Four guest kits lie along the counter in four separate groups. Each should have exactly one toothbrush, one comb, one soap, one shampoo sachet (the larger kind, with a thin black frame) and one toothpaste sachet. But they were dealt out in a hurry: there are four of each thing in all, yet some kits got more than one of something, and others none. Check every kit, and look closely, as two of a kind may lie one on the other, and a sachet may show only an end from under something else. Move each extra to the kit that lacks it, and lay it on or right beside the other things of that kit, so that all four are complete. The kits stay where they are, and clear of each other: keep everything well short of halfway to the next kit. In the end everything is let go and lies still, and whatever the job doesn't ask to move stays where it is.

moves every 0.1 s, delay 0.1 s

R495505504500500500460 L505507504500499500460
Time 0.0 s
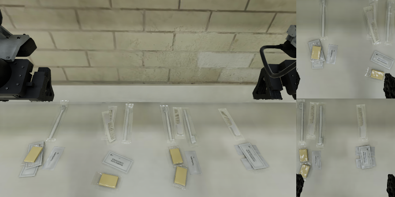C544 R574565321497589545600502503094 L437566317500590543600500502094

R489510507500500500460 L510514507500498500460
R481517513500500500464 L517523512501495500473
R478520517501501499483 L522525517503493500493
R482515517503503499492 L518518517505492501500
R483514518504504499500 L517515520507491501500
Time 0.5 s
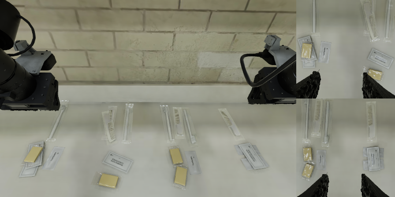C544 R566572324495591542600503507039 L443577319500593537600499502048

R483515520504505499500 L517515521508490501500
R479518522504504499500 L521521522507489500500
R484514519504504499500 L515514519507490500500
R484516521503505499500 L515515521507490500500
R483518523503505499500 L516520523506490500500
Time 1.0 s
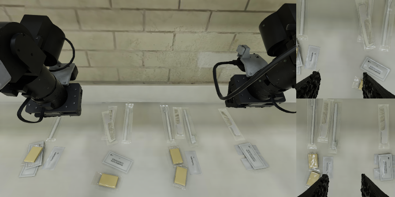C544 R557579329495590543600502507039 L451586325496592539600500508048

R478523525502504499500 L522529525504490500500
R483519520502504499500 L517524521504491500500
R483518521503504499500 L517522522505490500500
R481518522503504499500 L518522523505490500500
R477522524503504499500 L522527525505490500500
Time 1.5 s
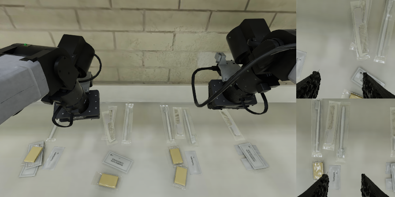C544 R549587335495590543600502507039 L458597331493592539599501516048

R482520520502504499500 L518523520504491500500
R482520520502504499500 L515525518504491500500
R481519521503504499500 L514527518505492500500
R476523523503503499500 L516535518504492500500
R481520519502503499500 L513529514503493500500
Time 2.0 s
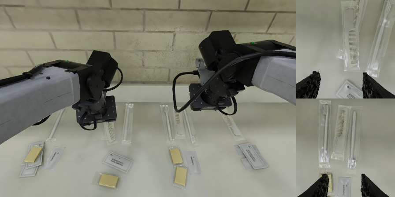C544 R539596341495590543600501507039 L465609336490591539597501522048

R481521520502504499500 L509527513504494500500
R479522522503504499500 L505527511505495500500
R474526524503503499500 L504534509504496500500
R475531523503503499500 L503533508503497501500
R479533522503504499500 L503526508504498500500
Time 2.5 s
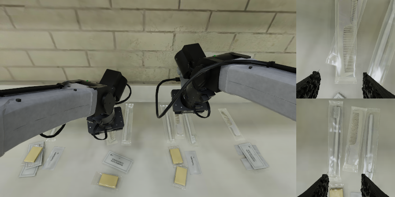C544 R530607347496591541600501508039 L468623338488592538596502526048

R482533520504504499500 L503519509505498500500
R489524514503504499500 L503511508505498500500
R494524510503503499500 L502506506504498501500
R498521508503503499500 L502502505503499501500
R499524506503503499500 L501501503
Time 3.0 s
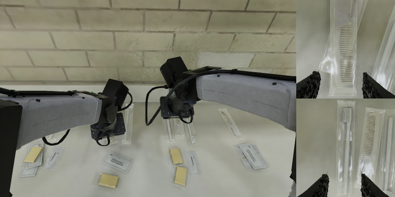C544 R524617351496590542600501507039 L468629340488591540596500527048

R498525505502502499500 L500502502
R498519505502502499500 L500502501
R498515505502502499500 L500502500
R498512504502502499500 L500503500
R499513503 L500503500
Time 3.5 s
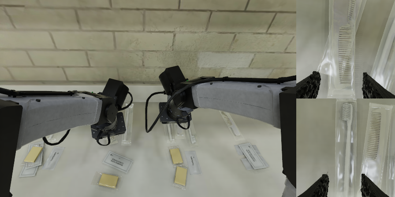C544 R523624352496590543600501506039 L469628340489590541596500527048

R500515501 L500503500
R500515501 L500503500
R500515501 L500502500
R500512501 L500502500
R500509501 L499502500
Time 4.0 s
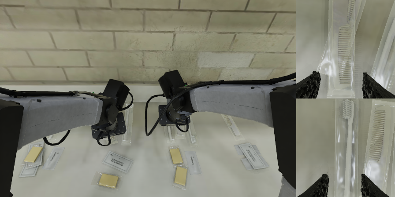C544 R523628352496590544600501506039 L469629340488590542596500527048

R501507501 L499502500
R500506501 L499502500
R501506500
R501506500
R501506499
R501506499
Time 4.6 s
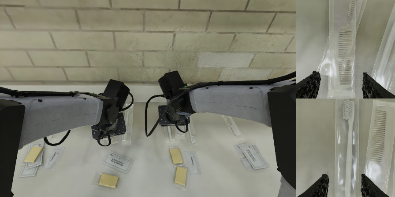C544 R523628353496590544600501506039 L469629340487590542596501527048

R501506499
R501506500
R501506500
R501506500
R501505500
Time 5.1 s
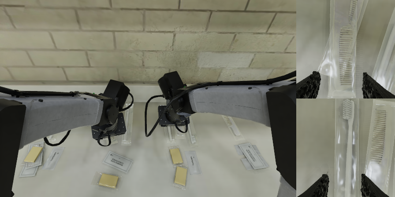C544 R523628353496590544600501506039 L468629340487590542596501528048

R501504500
R501504499
R501504499
R501504499
R501504499
R501504500
R500504500
R500503500
R500503500
R500502500
R501502500
R501502500
R500502500 L501503499
R501502500 L501506498
R501502500 L501506498499499501500
R501502500 L501506499
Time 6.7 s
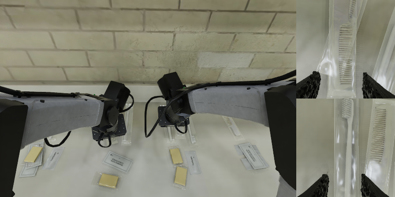C544 R523629353497590544600501505039 L469630340487590541596502527048

R501502500 L502506500
R501502500 L501505500
R500502500 L500506500
R500502500 L500506501
L500505502
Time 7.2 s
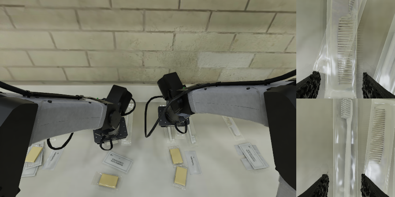C544 R523629353498590544600500505039 L469633339486591540596503528048

L500505502
L500506502
L500506502
L500506502
L500507502
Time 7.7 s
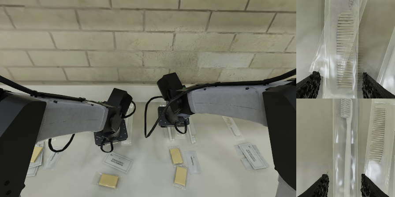C544 R523629353498590544600500505039 L469636339486591540596503528048

L500505502
L500506502
L500500500
L500500500500500500500
hold
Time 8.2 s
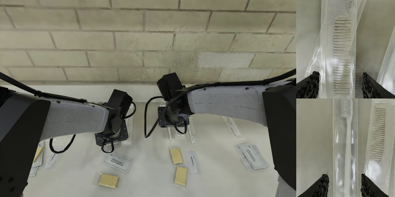C544 R523629353498590544600500505039 L470637340486590542596501528048

hold
R501503499
R502506499
R503507498
R503508498
R504507499500501499500
R504507499
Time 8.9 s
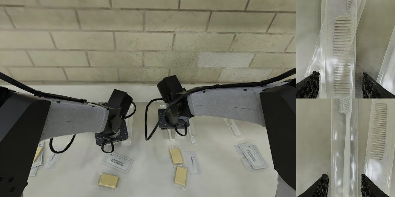C544 R524632352498590544600500505039 L470637340486590542596501528048

R503507500
R502508500
R502507501
R502507501
R501507501
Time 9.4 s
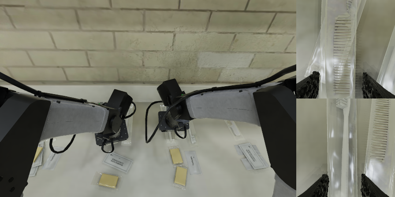C544 R524634352499590544600499504039 L470637340486590542596501528048

R501507501
R501508500
R502508500
R502508500
R502510499
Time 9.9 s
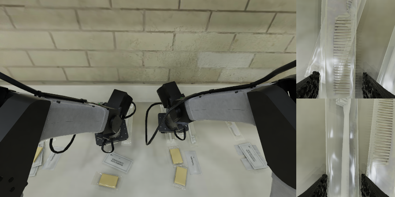C544 R524637352499589545600499504039 L470637340486590542596501528048

R500500500500500500500
R500500500500500500500
hold
hold
R500500499499500500469 L500500499500500500465
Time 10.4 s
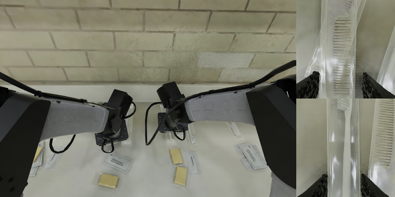C544 R524637353498589546600500504039 L470637340486590542596501528048

R500500499499500500469 L500500499500500500466
R501501499499500500485 L500500499500500500482
R501501498499500500491 L500500499500500500488
R501501498499500500491 L500500499500500500488
R501501498499500500491 L500500499500500500488
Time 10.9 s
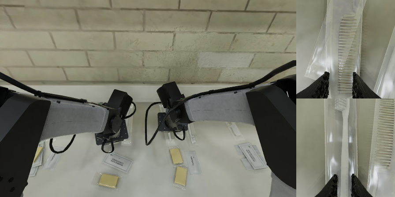C544 R524637353498588547600500504017 L470637340486590542596501528027

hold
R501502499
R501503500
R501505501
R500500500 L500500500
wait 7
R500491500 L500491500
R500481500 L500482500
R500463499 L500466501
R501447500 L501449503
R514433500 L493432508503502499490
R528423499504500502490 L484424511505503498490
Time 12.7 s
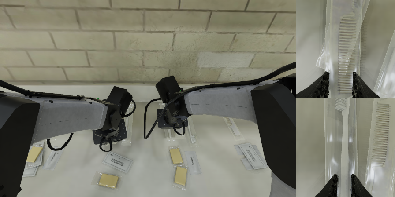C544 R523631353500590543600498504017 L469632338485591538596504528025

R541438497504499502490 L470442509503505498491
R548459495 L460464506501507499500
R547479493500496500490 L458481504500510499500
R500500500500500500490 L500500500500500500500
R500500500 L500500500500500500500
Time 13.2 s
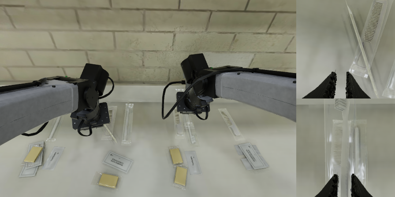C544 R539615356501589546600499499017 L456617340485590540596504528014

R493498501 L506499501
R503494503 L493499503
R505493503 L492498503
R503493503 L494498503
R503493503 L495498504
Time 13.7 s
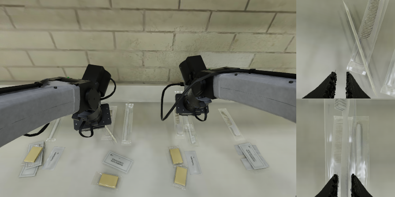C544 R537617355501589545600499500017 L458618339486591540596504527014

R503493503 L495498504
R511493503502500501540 L496499507501496499526
R520493502502500501540 L498499510500493499526
R533493502502499501530 L500500516500488499514
R540493500502497501505 L502498522501484499500
R530493498502496501500 L500493523503486499500
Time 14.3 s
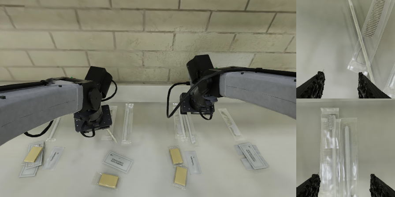C544 R543617356502589545600499497058 L458620338484592536595504531039

R529490497504494502500 L502491522504486499500
R530486499505493502500 L503492521503486499500
R535484499506493502500 L504493523503485499500
R541482502507494502500 L504494522503486499500
R540482501507493502500 L503494519503487499500
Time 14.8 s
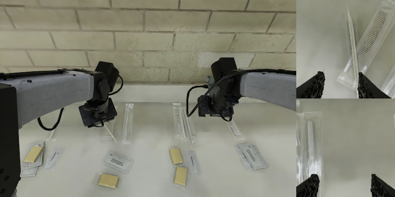C544 R561620355503591540600498496060 L459621346480592533588503547039

R538482501507492502500 L502495518502487499500
R523482501507492501500 L501494515502490500500
R523482502507492501500 L501497513502493500500
R527482503507492501500 L500500510502494501500
R535482503507492502500 L501503511502495501500
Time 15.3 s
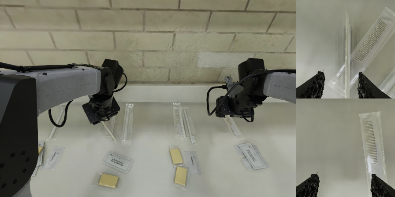C544 R576619355501591541600499498060 L460622349477593530582502557039

R528482504507494501500 L501501511503496501500
R526485505506493501500 L501500512504497500500
R526490503504492501500 L500501513504498500500
R534491503503492502500 L500504512504498500500
R527493501503494502500 L500504511504499501500
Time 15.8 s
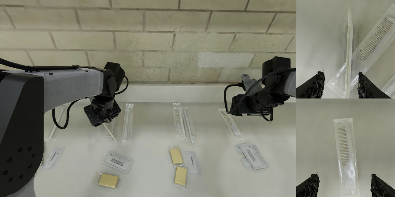C544 R588617356500590544600499501060 L460624348476593528580503560039

R521504500502493502500 L500507512504499500500
R517515500502492502500 L500510511504499501500
R518520502502493502500 L500511511504499500500
R515527503504495501500 L500514511504499500500
R508529507506495500500 L500514512504499500500
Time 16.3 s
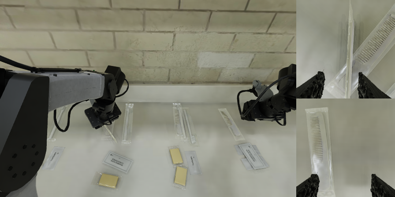C544 R600622354498591541600501502060 L460627348476593527580503560039

R501521509507495500500 L501511513504499500500
R499519509507495500500 L500510513504499500500
R499515509507496500500 L500510512505499500500
R499513509507496500500 L500508511505499500500
R499512507506496500500 L500506511504499500500
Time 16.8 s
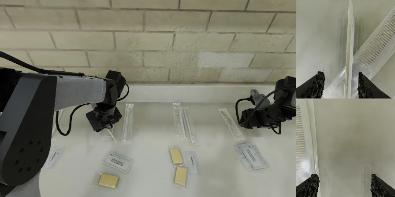C544 R603633354498591541600501503060 L460632348476593527580503560039

R498507506506496500470 L500502513504499500500
R498501506506496500470 L500500513504499500500
R498498506506497500485 L500500512504499500500
R498498505505497501500 L500499512505499500500
R497498504505497501500 L500499512505499500500
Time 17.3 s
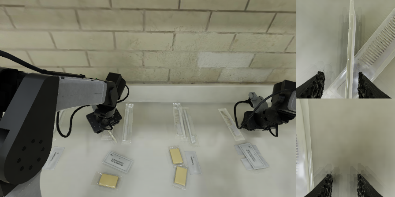C544 R603636355498591542600500503031 L460633348476593527580503560039

R497498503504497501500 L500499512504499500500
R497489504504497501500 L500499511504499500500
R497480503504497501500 L500499511504499501500
R497465503504497501500 L500499511504499500500
R497451503504497501500 L500499511504499500500
R498447505505497501500 L500499511504499500500
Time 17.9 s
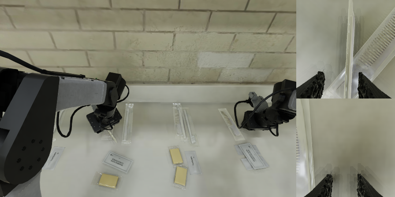C544 R603635355498591541600501503031 L460633348476593528580503560039

R491441499506498500500 L500499511504499500500
R484440493505498500500 L500499511504499500500
R479439487504499501500 L499499510503499501500
R482450492504499501500 L499499508
R475461487504502500530 L499497507
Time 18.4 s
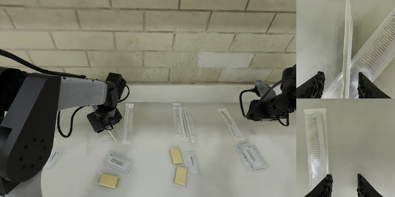C544 R601620354498590543600501504031 L460634349476593528580503560039

R468472481503504501530 L500495507
R460477473503505501515 L500495507
R469481477503504500500 L501495507
R472484477503506500500 L501495507
R471488477503507499500 L501495507
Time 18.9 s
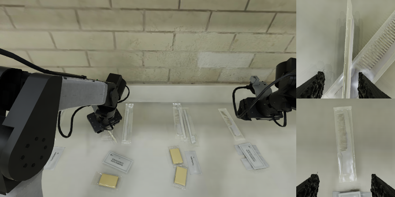C544 R589613348498590544600502502060 L460635349475593528580503560039

R464491473502507499500 L501495507
R472488480504506499500 L501495507
R475486481505507499500 L501495506
R475489479505508499500 L501496505
R467491474504508499500 L500498503
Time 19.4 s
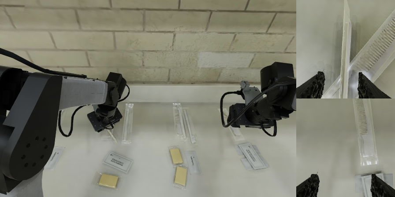C544 R577612339500590543600501496060 L460634350475592529580502561039

R475490481505507499500 L500498502
R477490480504508500500 L500498502
R476493476503509500500 L500498502
R468495471502509500500 L500498502
R476494475503508500500 L500498502
